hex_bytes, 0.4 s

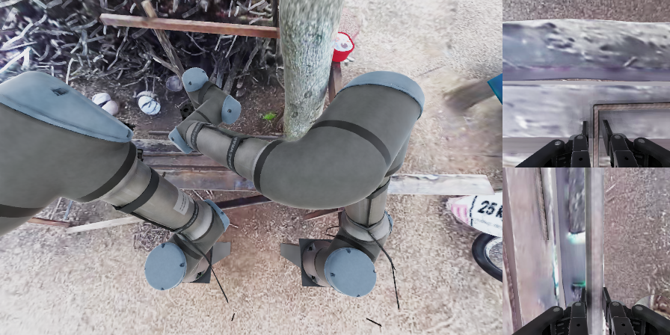R -175 690 442, 0 100 0, 5 0 100, 21. L -543 741 343, 0 100 0, 100 0 -1, 21. Camera 754, -1 93 38, 100 2 0

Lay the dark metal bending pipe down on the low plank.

B787448E87F58097E1FEB800800800800800800C34
